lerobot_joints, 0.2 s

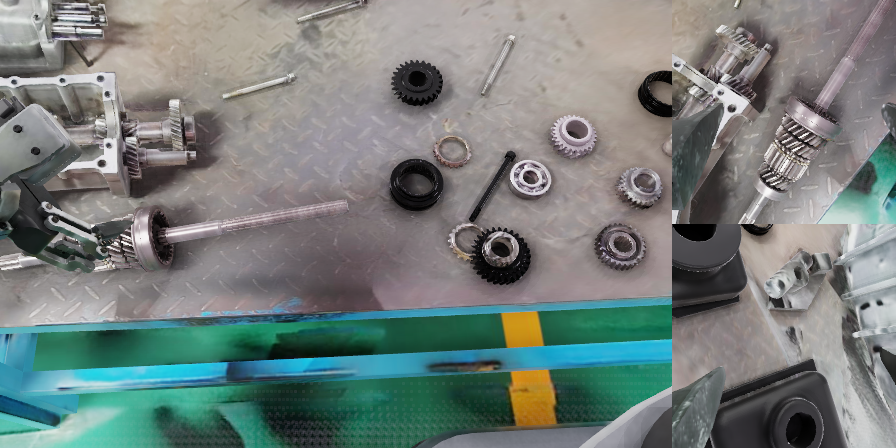R joints -135 24 122 128 22 -17 -68, 359 -346 272, 53 32 -79, 85 -15 51, 88. L joints 137 -29 -117 -93 -28 5 78, 288 588 213, 51 -31 -81, -76 -61 -24, 88. Camera 10 389 710, 42 -2 -91, -5 -100 0
{"right_j1.pos": -134.5, "right_j2.pos": 24.2, "right_j3.pos": 122.0, "right_j4.pos": 127.6, "right_j5.pos": 22.2, "right_j6.pos": -17.0, "right_j7.pos": -68.0, "right_grip.pos": 100, "left_j1.pos": 137.4, "left_j2.pos": -29.2, "left_j3.pos": -117.2, "left_j4.pos": -93.4, "left_j5.pos": -28.0, "left_j6.pos": 4.6, "left_j7.pos": 78.4, "left_grip.pos": 100}

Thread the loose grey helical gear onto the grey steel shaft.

{"right_j1.pos": -135.5, "right_j2.pos": 14.3, "right_j3.pos": 122.9, "right_j4.pos": 132.1, "right_j5.pos": 16.9, "right_j6.pos": -17.0, "right_j7.pos": -68.5, "right_grip.pos": 100, "left_j1.pos": 141.8, "left_j2.pos": -28.2, "left_j3.pos": -119.7, "left_j4.pos": -95.3, "left_j5.pos": -24.5, "left_j6.pos": 1.2, "left_j7.pos": 78.2, "left_grip.pos": 100}
